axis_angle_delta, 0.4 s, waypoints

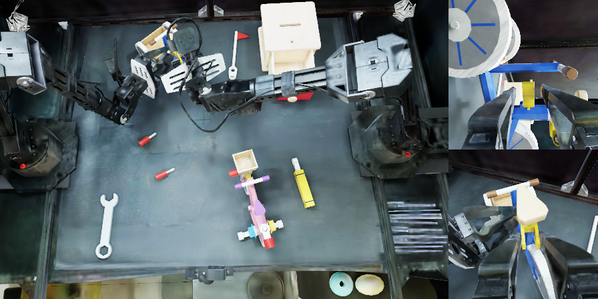R 203 66 142, 80 32 -51, 37 -93 -1, 21. L 247 111 97, 84 -53 -7, 6 -4 100, 30. Camera -290 -27 914, 30 0 -95, -3 -100 -1

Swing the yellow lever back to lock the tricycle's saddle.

right rotation: -0.11 -0.97 0.23 0.1; gripper: 0.0
left position: 0.4 0.0 0.0; rotation: -0.03 0.33 0.94 0.5
